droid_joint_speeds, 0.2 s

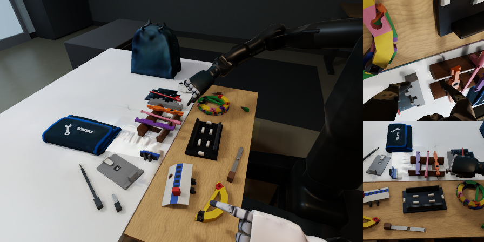R joints -64 -41 79 25 -50 -19 -22, 544 -100 60, 50 22 -84, 9 95 31, 43, tips 9 84 178, 9 148 190, -6 89 119, -24 94 123, -44 99 121. L joints 23 23 27 -34 28 -2 -3, 303 362 148, 79 -36 -50, 61 39 69, 84, tips -15 78 176, -13 182 177, 3 103 116, 23 104 115, 41 111 118. Camera 312 608 570, 28 -72 -63, -93 -36 0

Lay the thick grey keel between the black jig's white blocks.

[-0.18, 0.08, 0.20, 0.20, -0.54, 0.12, -0.07, 0.50, 0.000, 0.000, 0.000, 0.000, 0.000, 0.000, 0.000, 0.000, 0.000, 0.000, 0.000, 0.000, 0.000, 0.000, 0.000, 0.00, 0.00, 0.00, 0.00, 0.00, 0.00, 0.00, 0.07, 0.000, 0.000, 0.000, 0.000, 0.000, 0.000, 0.000, 0.000, 0.000, 0.000, 0.000, 0.000, 0.000, 0.000, 0.000]
